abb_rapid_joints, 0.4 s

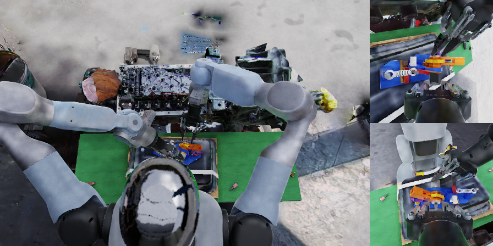R joints -133 -70 81 81 50 37 -78, 343 -39 646, -59 15 -79, 24 97 0, 33. L joints 118 53 -65 -124 -162 23 -5, 270 -16 633, -16 -60 -78, -20 -75 63, 30. Camera -28 -38 1726, 38 1 -92, 6 -100 1
T_ROB_R: MoveAbsJ [-132.6,-70.3,81.3,80.6,50.1,36.7,-78.2], vmax, fine, tool0;
T_ROB_R: g_MoveTo 33.2;
T_ROB_L: MoveAbsJ [117.8,53.3,-65.0,-123.7,-161.8,22.5,-5.2], vmax, fine, tool0;
T_ROB_L: g_MoveTo 29.8;

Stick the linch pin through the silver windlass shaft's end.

T_ROB_R: MoveAbsJ [-123.6,-61.9,79.2,88.0,49.9,27.3,-75.8], vmax, fine, tool0;
T_ROB_R: g_MoveTo 34.2;
T_ROB_L: MoveAbsJ [119.0,52.2,-66.1,-123.7,-161.4,22.7,-6.6], vmax, fine, tool0;
T_ROB_L: g_MoveTo 0.0;
